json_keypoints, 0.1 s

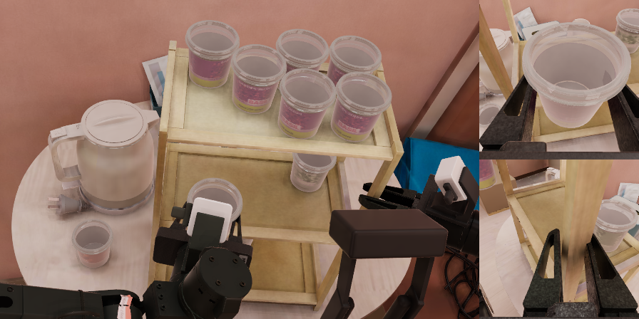R 215 -117 325, 58 80 -13, 81 -59 0, 21. L 190 108 327, 94 -28 -19, -29 -96 -2, 58. Camera -250 218 954, 64 -19 -75, -14 -98 13
{"right": {"points": [144.6, -212.6, 340.6, 198.2, -104.4, 324.9, 231.4, -128.7, 325.0]}, "left": {"points": [77.2, 141.4, 350.1, 178.7, 70.3, 326.3, 201.4, 144.9, 328.0]}}

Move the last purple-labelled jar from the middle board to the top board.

{"right": {"points": [144.8, -212.8, 340.7, 201.9, -107.2, 324.9, 227.9, -126.2, 325.1]}, "left": {"points": [63.2, 170.8, 400.8, 160.8, 97.3, 375.9, 185.1, 160.8, 376.5]}}
